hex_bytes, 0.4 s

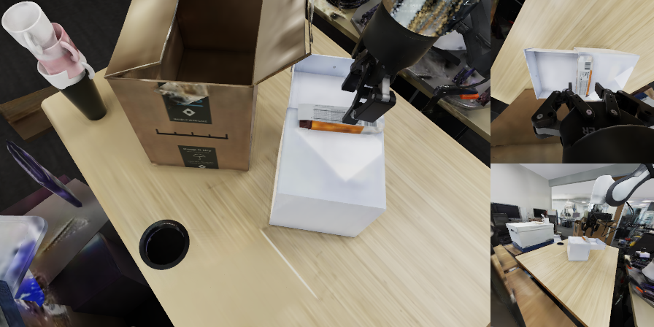R 161 409 314, -15 99 1, -12 -1 -99, 59. Camera 620, 0 89 45, 100 0 0

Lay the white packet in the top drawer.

7FC80480280080080057F
